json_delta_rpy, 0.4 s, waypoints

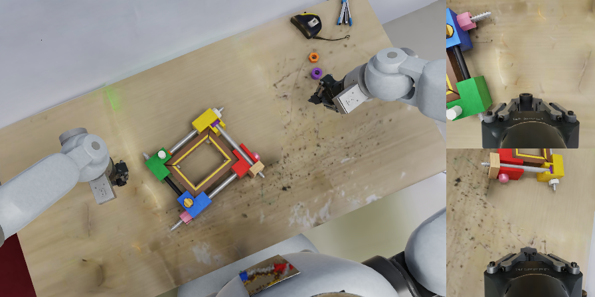R 392 -317 139, 28 27 -92, 92 19 34, 0. L 416 216 55, -4 -4 -100, 1 100 -4, 24. Camera 145 41 1239, 20 -9 -98, -42 -91 0

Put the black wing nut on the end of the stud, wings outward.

{"right": {"position": {"x": 0.1, "y": -0.7, "z": 0.4}, "rotation": {"roll": -0.1, "pitch": 0.1, "yaw": -0.1}}, "left": {"position": {"x": 41.5, "y": -38.2, "z": -4.1}, "rotation": {"roll": 8.7, "pitch": -0.6, "yaw": 8.4}, "grip": 0.00}}
